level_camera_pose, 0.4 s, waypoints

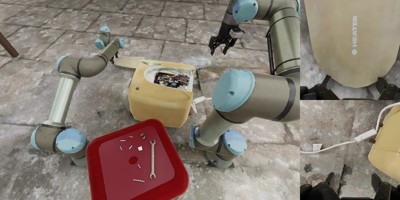R 387 489 717, 0 100 -1, -99 0 -15, 70. L -347 876 1170, 9 100 3, -30 5 -95, 80. Camera 888, -1 79 61, 100 1 0
R597622429500600499401500485070 L413719542509600503470505405080

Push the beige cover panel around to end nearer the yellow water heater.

L419719541509600502469505405080
